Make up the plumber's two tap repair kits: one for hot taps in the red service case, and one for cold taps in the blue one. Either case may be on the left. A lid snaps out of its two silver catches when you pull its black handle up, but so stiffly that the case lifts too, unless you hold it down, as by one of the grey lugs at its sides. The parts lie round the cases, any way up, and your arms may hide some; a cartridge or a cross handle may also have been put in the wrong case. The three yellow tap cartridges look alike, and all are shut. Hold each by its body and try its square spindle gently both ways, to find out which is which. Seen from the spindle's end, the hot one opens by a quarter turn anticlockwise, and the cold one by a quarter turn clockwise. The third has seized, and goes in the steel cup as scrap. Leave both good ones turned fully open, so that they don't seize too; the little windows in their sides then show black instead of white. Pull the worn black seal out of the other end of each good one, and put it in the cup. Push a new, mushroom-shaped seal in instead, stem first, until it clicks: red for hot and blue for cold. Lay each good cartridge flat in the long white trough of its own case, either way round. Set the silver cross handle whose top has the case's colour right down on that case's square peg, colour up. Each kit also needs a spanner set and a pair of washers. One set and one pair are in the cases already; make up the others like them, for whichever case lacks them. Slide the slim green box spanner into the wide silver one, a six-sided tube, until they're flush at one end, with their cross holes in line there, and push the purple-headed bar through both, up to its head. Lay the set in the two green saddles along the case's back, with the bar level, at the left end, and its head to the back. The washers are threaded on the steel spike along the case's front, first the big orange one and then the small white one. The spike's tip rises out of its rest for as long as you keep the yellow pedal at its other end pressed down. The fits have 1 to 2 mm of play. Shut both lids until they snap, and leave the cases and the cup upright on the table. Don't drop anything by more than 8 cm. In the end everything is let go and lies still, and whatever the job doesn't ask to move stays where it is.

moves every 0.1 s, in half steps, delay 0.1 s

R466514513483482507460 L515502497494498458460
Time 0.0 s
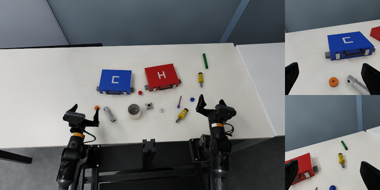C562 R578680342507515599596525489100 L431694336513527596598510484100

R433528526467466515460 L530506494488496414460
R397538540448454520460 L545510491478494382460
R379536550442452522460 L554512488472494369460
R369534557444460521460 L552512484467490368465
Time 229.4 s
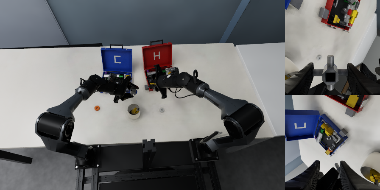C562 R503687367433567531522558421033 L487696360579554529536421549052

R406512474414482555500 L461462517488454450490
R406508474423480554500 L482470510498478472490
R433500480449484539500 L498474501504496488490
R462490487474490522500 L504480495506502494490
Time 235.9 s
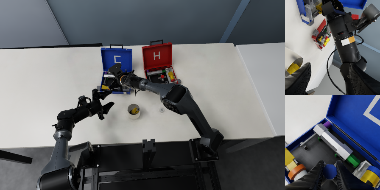C562 R458719391454574549574501567020 L461689347565534568494413549061

R490482507508496504490
R492482506507496503490
R492484506505498504490
R493486504
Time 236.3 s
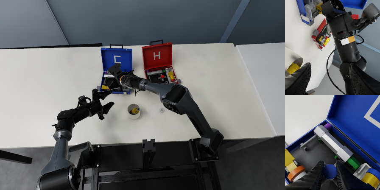C562 R458718392453573550573500568020 L461689347565534568494413549061

R495486503
R497490502
R498492501
R498494501
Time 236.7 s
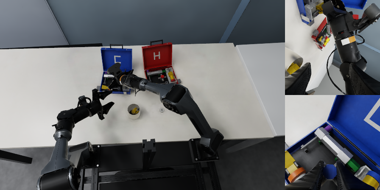C562 R457717392452572551573500569020 L461689347565534568494413549061

R498494501
R500494500
hold
hold
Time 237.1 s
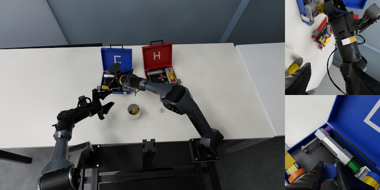C562 R457717392452572551573500568020 L461689347565534568494413549061

hold
hold
hold
hold
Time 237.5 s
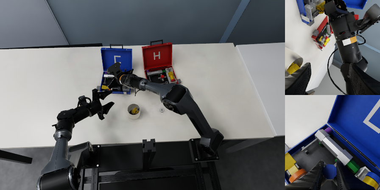C562 R457716392452571551573500568020 L461689347565534568494413549061

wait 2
R503506501
R503508501499498498490
R503512501
R506514501496498498490
R506518501
R504522502
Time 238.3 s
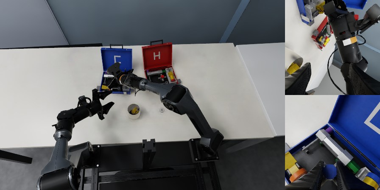C562 R457716392451572550572500570020 L461689347565534568494413549061

R506526506
R506530506
R507528507
R509526506
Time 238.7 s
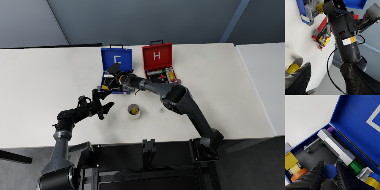C562 R456717392451571550572501570020 L461689347565534568494413549061

R509524506
R509522506
R509522506
R511522505
R508520504
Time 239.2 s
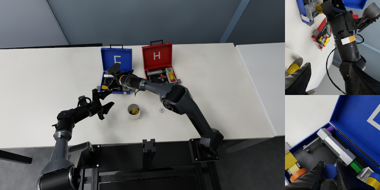C562 R457719392451572550572501570020 L461689347565534568494413549061

R507512503
R503508501
R502504499
R502504499
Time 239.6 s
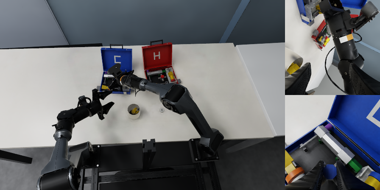C562 R457720392451572550572501569020 L461689347565534568494413549061

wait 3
R503502501
R504502499
R504500499
R506498501
R506504501
R506508501
R506508501
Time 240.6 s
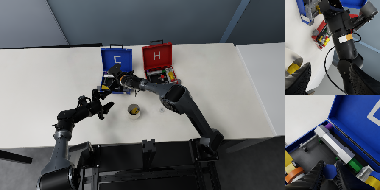C562 R457720392451572550572501569020 L461689347565534568494413549061

R506506501
R506506501
R506506501
R506506501
R506506501
R506506501
R506506501
R506504501
R504504499
R504504499
R503504501
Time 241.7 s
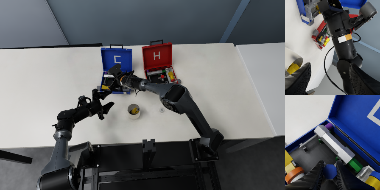C562 R457720392451572550572501569020 L461689347565534568494413549061

R503504501
R503504501
R503504501
R503502501
R503502501
hold
R503502501
R503510501
R501516502
R501516502
R501510502
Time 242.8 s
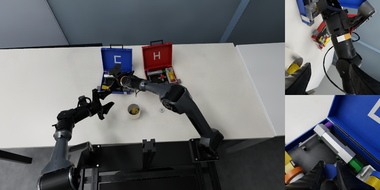C562 R458722392452572549572501569020 L461689347565534568494413549061

hold
hold
hold
hold
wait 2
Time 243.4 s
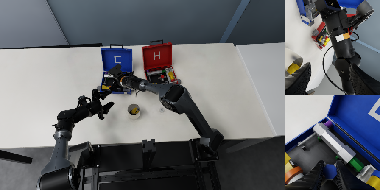C562 R458722392452572550572501569020 L461689347565534568494413549061

hold
hold
L463502517497484499500
L426502533497468499500
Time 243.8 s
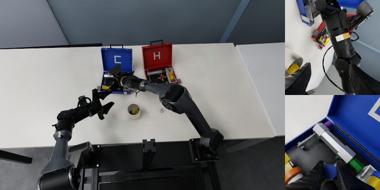C562 R458722393452572550572501569020 L460689348564534569493413549061

L386500543497452499500
L368500543497446499500
R500502500500500500514 L357500531496444498500
R499502498500500500509 L351498523499442498500
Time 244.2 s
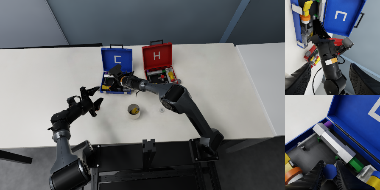C562 R458722393452572550572501569023 L439688354540534585479413544061

R504480492 L349500508498442497500
R505446482 L351500497498444497500
R497416456501496502500 L349498483498444497500
R483382432502492503500 L351496472498444497500
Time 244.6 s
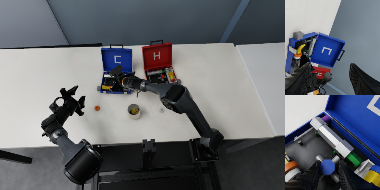C562 R461722391454574549572499569029 L413688354508534594464413535061

R449392399497486499500 L357498456501444497500
R420414373493480497500 L362498446499444496500
R400458358490474492500 L383500444501452497500
R392482358487474492500 L402498448501460497500
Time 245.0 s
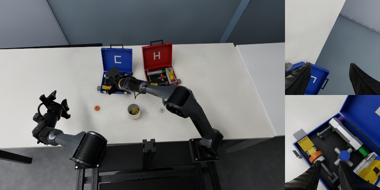C562 R455714375456579542567498574029 L391688346478535591454414522061

R395506366487474492500 L440498468501476497500
R402528368486474490500 L471496486501488497500
R417530387489478491521 L489498498
R427524402492480496521 L493498500
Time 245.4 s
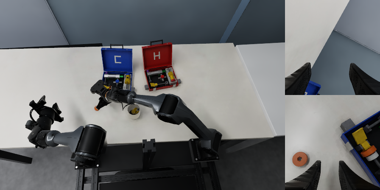C562 R441722356459586530557499582039 L384688342469535588452414517061

R446498435496486501511 L493498500
R463478460499492506500 L493498500
R473464477499496510500 L493498500
R474460483499496510500 L496500501
